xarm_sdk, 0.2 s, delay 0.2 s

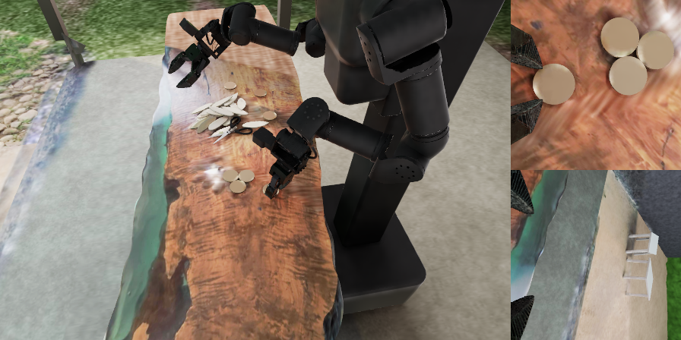R 492 -324 179, 79 24 -56, 28 -96 -1, 95. L 184 94 11, 12 -16 -98, -80 -60 0, 40. Camera 371 778 917, -11 -65 -75, -99 17 0
right.set_servo_cartesian([492.1, -324.4, 179.4, -178.6, -55.7, 15.0])
right.set_gripper_position(850)
left.set_servo_cartesian([183.8, 93.8, 10.9, -180.0, -11.3, -52.8])
left.set_gripper_position(361)

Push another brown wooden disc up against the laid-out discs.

left.set_servo_cartesian([196.0, 89.9, 11.6, -179.9, -11.3, -52.4])
left.set_gripper_position(358)
